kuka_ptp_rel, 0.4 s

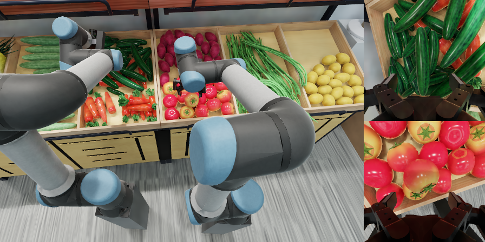R joints -168 -87 113 -117 -97 21, 445 -44 777, 4 -12 -99, -14 -98 12, 84. L joints -176 -80 110 -155 -94 97, 629 403 849, 57 -4 -82, -81 7 -58, 85. Camera -171 -18 1539, 53 1 -85, 5 -100 2

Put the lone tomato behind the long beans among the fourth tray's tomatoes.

R: PTP_REL {A1 0.32, A2 -2.12, A3 -1.03, A4 3.18, A5 0.00, A6 0.32}
R: GRIP(85.0)
